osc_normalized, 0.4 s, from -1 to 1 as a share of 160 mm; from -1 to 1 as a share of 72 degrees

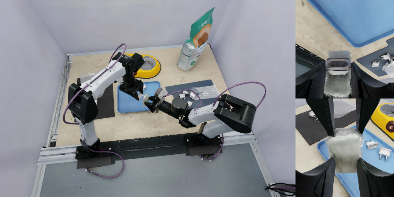R 213 -10 143, 60 80 -2, 80 -59 1, 34. L 245 32 158, -2 -6 -100, 81 -58 2, 38. Camera -190 12 889, 49 -3 -87, -10 -99 -2

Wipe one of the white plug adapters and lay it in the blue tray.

[0.000, 0.000, 0.000, 0.000, 0.000, 0.000, 1.00, 0.012, 0.017, 0.008, -0.001, -0.002, 0.008, 1.00]
